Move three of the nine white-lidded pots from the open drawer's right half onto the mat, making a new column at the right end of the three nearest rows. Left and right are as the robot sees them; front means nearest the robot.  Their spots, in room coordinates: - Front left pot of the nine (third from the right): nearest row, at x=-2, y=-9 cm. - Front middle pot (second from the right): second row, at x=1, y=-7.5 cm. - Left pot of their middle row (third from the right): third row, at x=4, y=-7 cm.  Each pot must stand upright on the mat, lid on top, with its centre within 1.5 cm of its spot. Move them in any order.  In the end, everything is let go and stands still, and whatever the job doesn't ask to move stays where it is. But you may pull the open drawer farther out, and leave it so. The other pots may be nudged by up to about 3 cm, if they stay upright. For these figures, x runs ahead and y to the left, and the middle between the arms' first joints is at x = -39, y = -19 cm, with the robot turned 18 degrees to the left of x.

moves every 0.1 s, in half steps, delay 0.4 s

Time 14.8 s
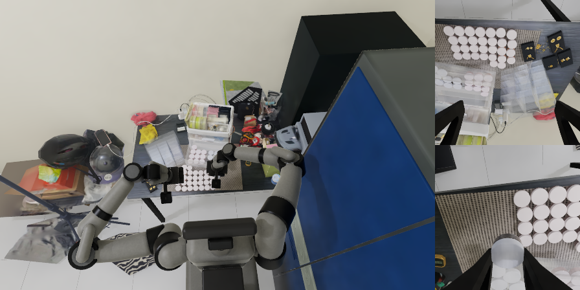C557 R492782381500600500400500503028e558684345 L440738359497595531400500491089e389702279

R503548492
R502554500500496500500
R504556500
R499540492
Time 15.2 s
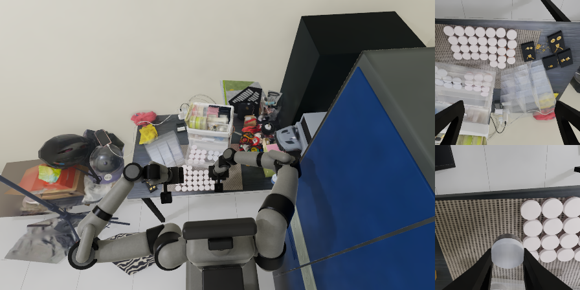C557 R494793381500600500400500499028e556691346 L440738359497595531400500491089e389702279

R500532496
R500530500
R502528498
R500522498
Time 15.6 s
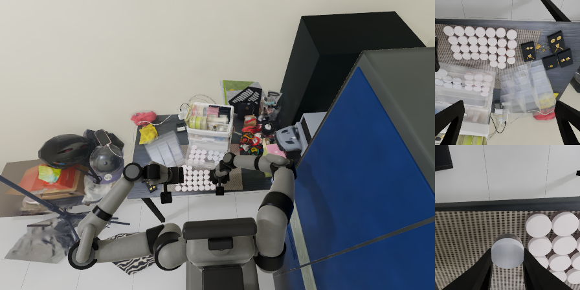C557 R494803381499600500400499497028e554697347 L440738359497595531400500491089e389702279

R500518500
R502514500
R500514498
R500514500
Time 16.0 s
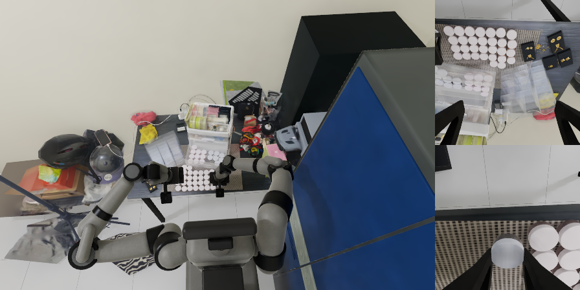C557 R494808381499600500400499497028e552701347 L440738359497595531400500491089e389702279

R500516500
R500510500
hold
hold
